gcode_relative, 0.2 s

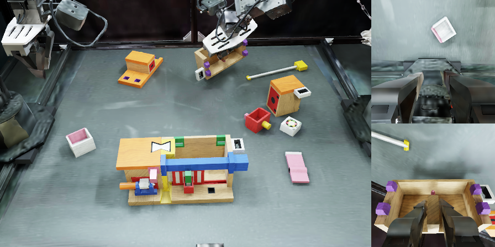R 242 -78 84, 53 14 -83, -52 83 -19, 16. L -5 318 211, 0 0 -100, -100 0 0, 26. Camera -562 8 586, 72 3 -70, 1 -100 -3

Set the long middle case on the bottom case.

T1 G91 G1 X-21.2 Y3.7 Z7.0 A-6.0 B-1.5 C5.8 S0.0
T2 G91 G1 X0.0 Y0.0 Z0.0 A0.0 B0.0 C0.0 S25.7
